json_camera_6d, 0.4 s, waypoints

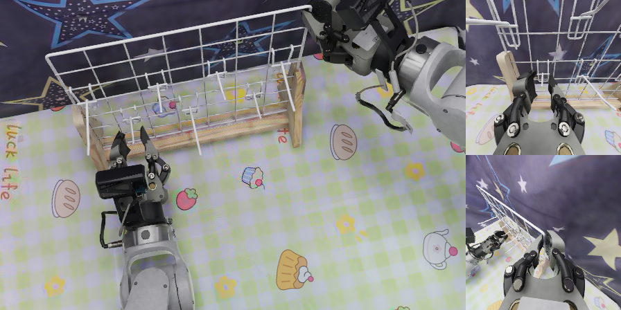R 99 -187 803, -79 -50 36, 59 -76 26, 4. L -157 -29 959, -19 -95 23, 98 -19 5, 22. Camera 1044, 0 -33 -95
{"right": {"position": [0.099, -0.187, 0.803], "rotation": [-0.145, -0.418, -0.897, 0.595, -0.761, 0.258], "gripper": 0.004}, "left": {"position": [-0.157, -0.029, 0.959], "rotation": [0.003, -0.237, -0.972, 0.981, -0.188, 0.049], "gripper": 0.022}}

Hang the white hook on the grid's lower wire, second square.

{"right": {"position": [0.099, -0.187, 0.803], "rotation": [-0.144, -0.419, -0.897, 0.595, -0.761, 0.259], "gripper": 0.000}, "left": {"position": [-0.156, -0.029, 0.958], "rotation": [0.005, -0.226, -0.974, 0.981, -0.188, 0.048], "gripper": 0.027}}
